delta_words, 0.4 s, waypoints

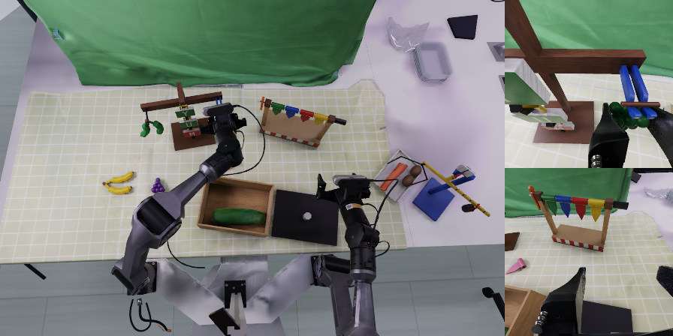R 303 851 245, -3 57 82, 100 1 3, 98. L -52 886 461, -17 59 79, 98 0 21, 43. Camera 1045, 5 95 30, 100 -6 0

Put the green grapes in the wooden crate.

R tipaway 0 open 1 L left 1 up 11 ccw 1 close 8
